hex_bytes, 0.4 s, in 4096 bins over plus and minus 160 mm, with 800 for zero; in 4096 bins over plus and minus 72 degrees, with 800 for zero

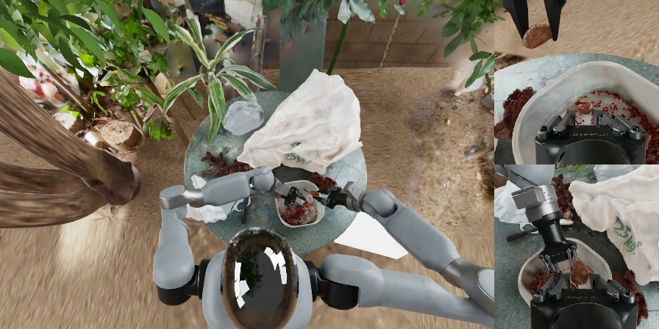R 273 1116 356, -49 79 38, 61 0 79, 30. L 249 1255 352, 72 68 -16, -43 25 -87, 28. Camera 1313, -1 91 41, 100 2 0

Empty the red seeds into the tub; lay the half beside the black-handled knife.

8007F8802800800800C4778A83D88D81A7A4845C9B
